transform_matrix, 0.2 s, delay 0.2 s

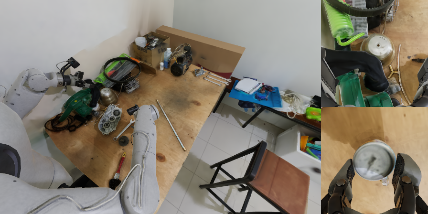R 456 -173 45, 12 31 -94, 93 -37 -1, 60. L 460 234 222, 81 -15 -56, -17 -99 1, 121. Camera 190 -482 770, 50 34 -79, 56 -83 0
right matrix: 0.356 0.927 0.116 0.456 0.875 -0.374 0.308 -0.173 0.329 -0.008 -0.944 0.045; gripper: 0.060
left matrix: 0.558 -0.166 0.813 0.460 -0.082 -0.986 -0.145 0.234 0.826 0.014 -0.564 0.222; gripper: 0.121

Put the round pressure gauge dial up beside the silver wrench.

right matrix: 0.355 0.926 0.129 0.459 0.872 -0.377 0.311 -0.173 0.337 0.002 -0.942 0.054; gripper: 0.019
